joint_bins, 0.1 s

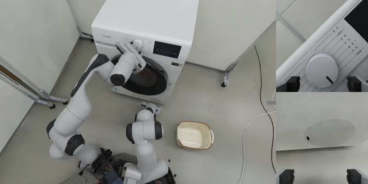R joints 34 28 -20 -141 10 199 57, 556 -158 115, 56 -4 -83, -8 -100 0, 72. L joints -15 -7 -8 -90 46 150 42, 597 14 808, 97 -2 -24, -18 -71 -68, 66. Camera 12 -168 1444, 44 12 -89, 27 -96 0

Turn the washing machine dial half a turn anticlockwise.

128 128 128 128 128 128 128 243 128 130 128 130 128 128 128 218
